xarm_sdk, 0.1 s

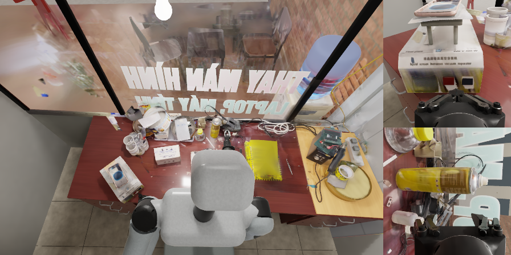R 607 -186 171, 94 -5 -35, 35 2 94, 71. L 197 411 34, 62 59 -51, 69 -73 -1, 0. Camera -120 22 1423, 52 3 -86, 2 -100 -2
right.set_servo_cartesian([607.2, -186.0, 170.6, 110.3, 2.4, 87.5])
right.set_gripper_position(677)
left.set_servo_cartesian([196.7, 410.6, 34.0, -179.1, -59.2, 42.5])
left.set_gripper_position(0)

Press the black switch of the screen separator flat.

right.set_servo_cartesian([607.3, -185.8, 170.5, 110.2, 2.4, 87.5])
left.set_servo_cartesian([202.0, 404.6, 34.2, -179.4, -58.9, 42.8])
